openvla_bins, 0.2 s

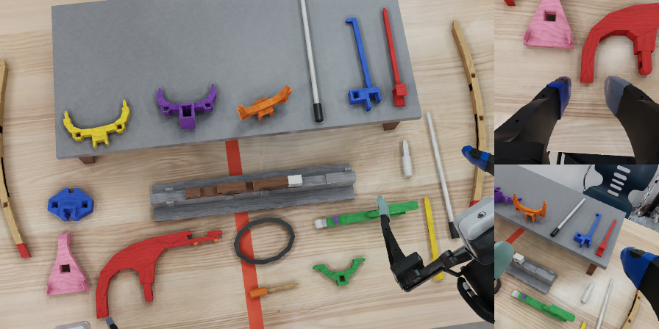R 189 16 613, -44 -75 49, 84 -54 -6, 99. L -197 210 753, -13 -55 83, 98 -17 4, 29. Camera 824, 0 -26 -97

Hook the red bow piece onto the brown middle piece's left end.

128 128 128 128 128 128 254 128 128 128 127 128 128 75
